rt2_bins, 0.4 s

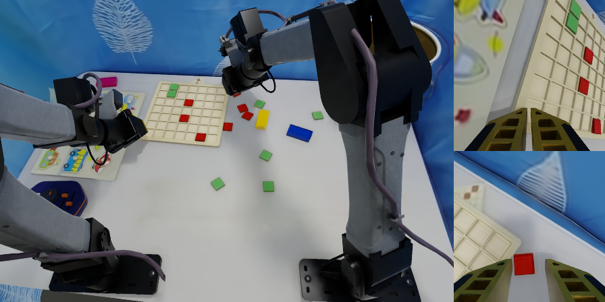R 481 -7 36, 50 27 -82, 49 -87 1, 32. L 328 232 20, 58 -33 -74, 20 -83 52, 2. Camera -79 -21 555, 55 5 -84, 4 -100 -4

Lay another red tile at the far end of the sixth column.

0 128 127 121 127 129 131 169 128 128 128 128 128 128 250
